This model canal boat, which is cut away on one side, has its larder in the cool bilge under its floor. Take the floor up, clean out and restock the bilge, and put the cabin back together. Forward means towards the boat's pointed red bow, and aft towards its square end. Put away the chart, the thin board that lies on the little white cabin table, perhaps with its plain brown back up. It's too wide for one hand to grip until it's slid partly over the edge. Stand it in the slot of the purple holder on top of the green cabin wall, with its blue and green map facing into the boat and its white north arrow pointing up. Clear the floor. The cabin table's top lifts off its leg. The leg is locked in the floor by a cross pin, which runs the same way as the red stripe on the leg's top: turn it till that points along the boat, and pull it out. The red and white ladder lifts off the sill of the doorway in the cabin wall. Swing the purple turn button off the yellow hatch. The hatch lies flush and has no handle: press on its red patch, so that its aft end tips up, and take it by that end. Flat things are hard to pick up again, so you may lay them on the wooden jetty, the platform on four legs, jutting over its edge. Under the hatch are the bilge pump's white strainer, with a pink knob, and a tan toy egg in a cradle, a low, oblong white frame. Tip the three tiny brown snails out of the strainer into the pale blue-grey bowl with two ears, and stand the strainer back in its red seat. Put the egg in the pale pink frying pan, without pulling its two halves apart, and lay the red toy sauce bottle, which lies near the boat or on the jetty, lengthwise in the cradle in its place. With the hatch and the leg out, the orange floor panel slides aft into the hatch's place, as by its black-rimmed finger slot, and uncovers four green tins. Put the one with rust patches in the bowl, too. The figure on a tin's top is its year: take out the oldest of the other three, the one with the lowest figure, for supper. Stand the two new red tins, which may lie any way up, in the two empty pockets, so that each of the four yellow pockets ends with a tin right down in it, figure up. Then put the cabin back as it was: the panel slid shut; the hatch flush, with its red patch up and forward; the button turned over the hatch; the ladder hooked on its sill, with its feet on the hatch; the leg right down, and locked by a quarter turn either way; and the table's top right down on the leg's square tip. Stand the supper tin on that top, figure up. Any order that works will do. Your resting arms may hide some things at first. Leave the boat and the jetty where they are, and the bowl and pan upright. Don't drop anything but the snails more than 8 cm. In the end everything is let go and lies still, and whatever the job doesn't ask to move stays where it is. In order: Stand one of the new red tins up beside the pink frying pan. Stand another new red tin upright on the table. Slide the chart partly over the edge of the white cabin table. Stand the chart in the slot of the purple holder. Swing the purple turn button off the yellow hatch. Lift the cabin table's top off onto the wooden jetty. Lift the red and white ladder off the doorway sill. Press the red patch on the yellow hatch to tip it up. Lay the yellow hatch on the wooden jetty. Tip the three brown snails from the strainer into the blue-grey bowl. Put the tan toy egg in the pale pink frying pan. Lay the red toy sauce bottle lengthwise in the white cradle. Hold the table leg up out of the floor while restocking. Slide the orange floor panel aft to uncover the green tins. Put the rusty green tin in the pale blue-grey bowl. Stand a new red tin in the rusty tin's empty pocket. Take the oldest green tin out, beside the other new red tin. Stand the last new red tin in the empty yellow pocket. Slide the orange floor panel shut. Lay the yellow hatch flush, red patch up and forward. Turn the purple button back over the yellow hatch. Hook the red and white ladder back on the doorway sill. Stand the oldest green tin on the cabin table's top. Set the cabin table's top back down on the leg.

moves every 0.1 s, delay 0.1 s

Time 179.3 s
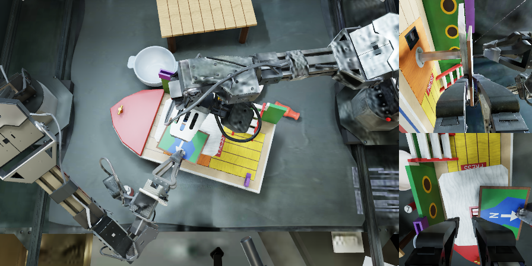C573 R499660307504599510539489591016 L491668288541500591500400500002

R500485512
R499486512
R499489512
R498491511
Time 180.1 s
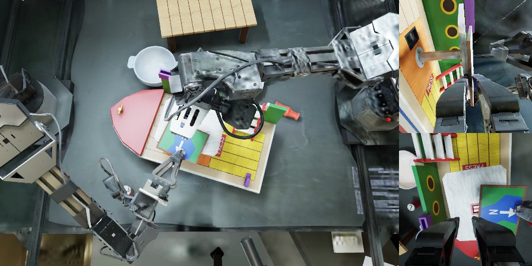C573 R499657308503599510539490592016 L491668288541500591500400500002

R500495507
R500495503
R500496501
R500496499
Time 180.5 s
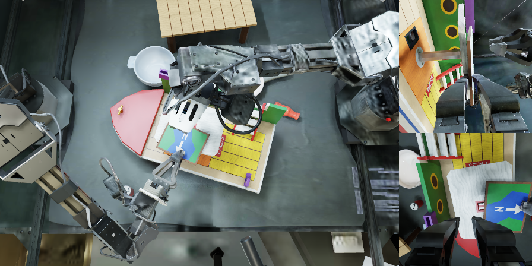C573 R499657310503599510540489591016 L491668288541500591500400500002

R500497499
R500496499
R500498499
hold
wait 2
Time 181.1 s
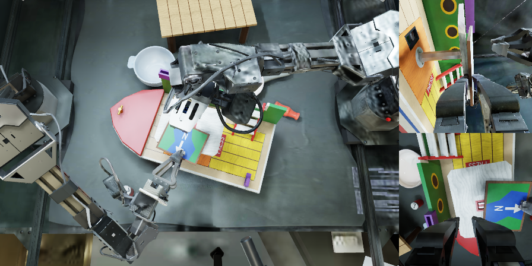C573 R499656310503599510540490591016 L491668288541500591500400500002

R515498496
R529496493
R533496491
R536499487
R539502486
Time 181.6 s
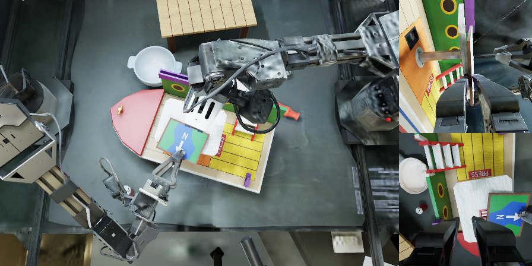C573 R507653309501599510541490591016 L491668288541500591500400500002

R542503485
R538511479500505499500 L500490500495499497499
R533519474499509499500 L500480501491498494499
R528524472499509499500 L500474501489497492499
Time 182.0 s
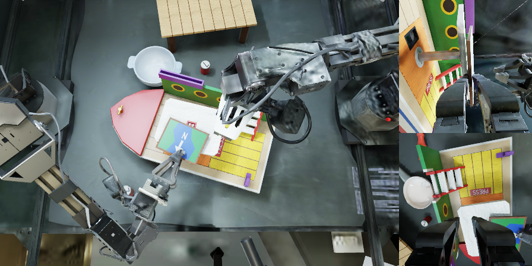C573 R520652304500600510545491589016 L491667288541502591499400502002

R520529471498512499509 L500476503487496491499
R514533469498514500509 L500479505486494490499
R510532474498512499505 L500484506488495492499
R509533473498512499505 L500487509488494492499
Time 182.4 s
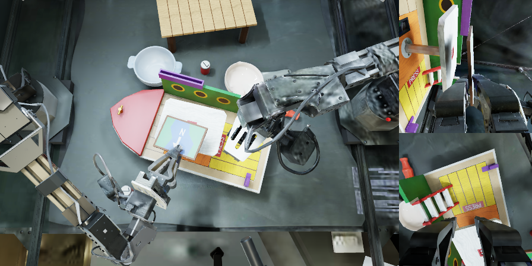C573 R525659295499600507559495581024 L491659288538511592488402517002

R509535471498515499505 L500487509487493491499
R508533475499512498500 L501490508489493493499
R509536474499512497500 L500490509488492493499
R509541472498515497500 L499490510486492491499
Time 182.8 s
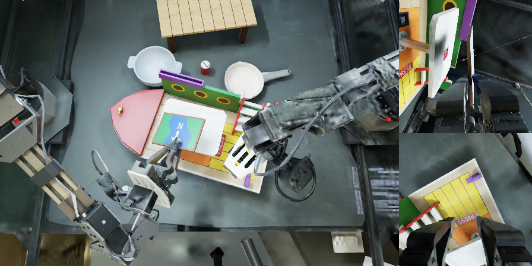C573 R527666286497600503571500570029 L490655290532520592477407528002

R509537477499512496500 L500491508489493492499
R510537475499513497500 L500491508488492493499
R510540473498516497500 L500490510487491492499
R509535478499512497500 L501492509489493493499
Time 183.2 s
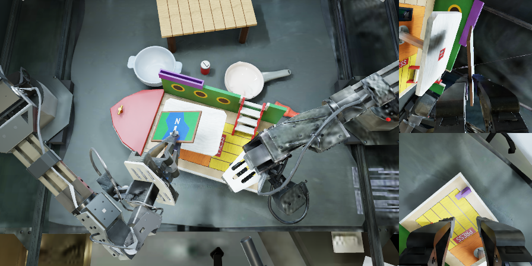C573 R528674278496600500583503556029 L489652293526531591466414539002

R509526488500528496500 L501492510489492492499
R507518496500548496500 L501492511486490491499
R506515499500560496500 L501491513484488490499
R505515499500562496500 L501491515484486490499
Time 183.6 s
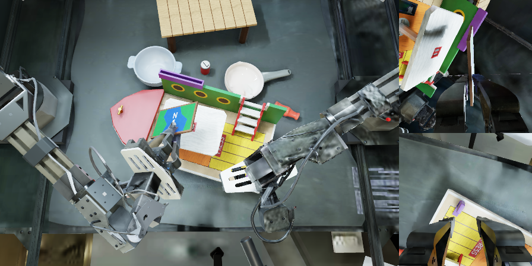C573 R529677274496600498599504514029 L489649296520542589453425546002

R504515500501539496500 L501491515484486490499
R504515500501515496500 L501492515485485490499
R503513500501503496500 L501492515485485490499
R503513500501502497500 L502493515485485490499
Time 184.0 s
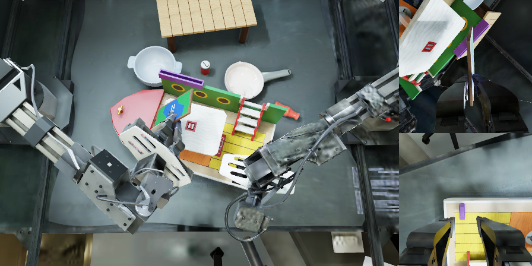C573 R530678274496600498596503472029 L489646301512555582437440549002

R503513499501501497500 L502494516486484490499
R503513499501501497500 L502494516486484490499
R502510500 L502495516486483491499
R502506500 L502494516486483491499
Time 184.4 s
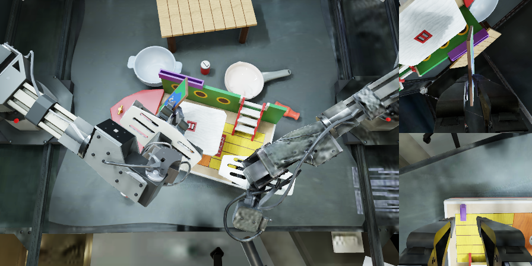C573 R530680274498600499596501471029 L489644306504567574422456544002

R501503500 L503495516487483491499
R501502501 L503495516487483491499
L503495516487482491499
L503495517487482491499
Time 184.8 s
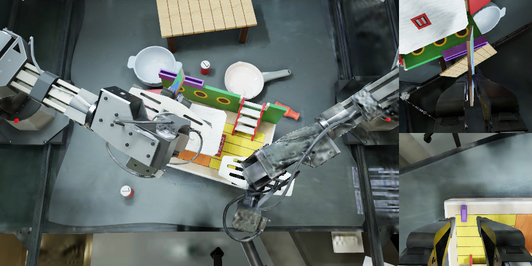C573 R530681274499600499596501471029 L489642312498578563410471532002

L503495517488481491499
L503495516488481491499
L503496516488481492499
L504496516488481492499
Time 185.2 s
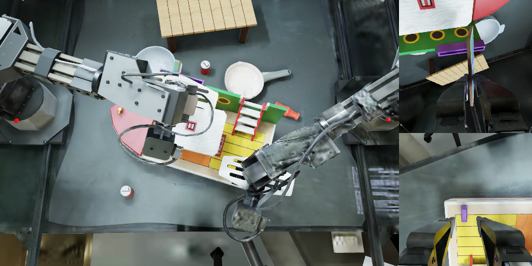C573 R531681274499600499596500471029 L489640317493586551402483514002

L504496516488481492499
L504496516489481493499
L503497516489480493499
L504498516489480493499
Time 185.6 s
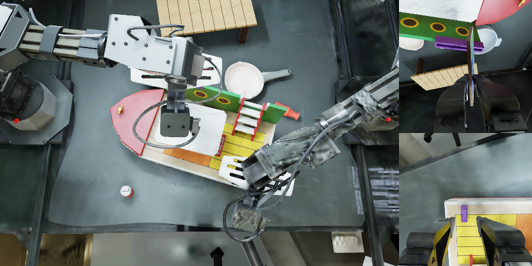C573 R531681274499600499596500471029 L489639323490592538401492493002

L504500515489481495499
L504500513491484495499
L504501510492487496499
L504501505495492498499
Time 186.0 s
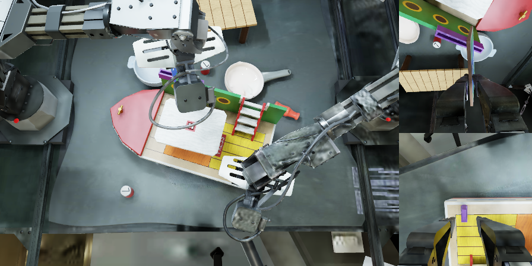C573 R531681274499600499596500471029 L489638329489596525404496473002

L504501504495492498499
L504503505495491498499
L505504507495489498499
L505504509495489498499
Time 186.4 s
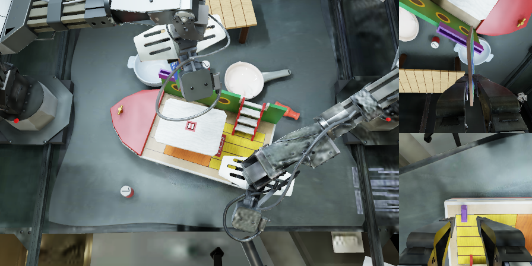C573 R531681274499600499596500471029 L489638331489598519407496464002

L505504505496492499499
L505505502500473496499
L505506500503452493499
L505508499505440492499
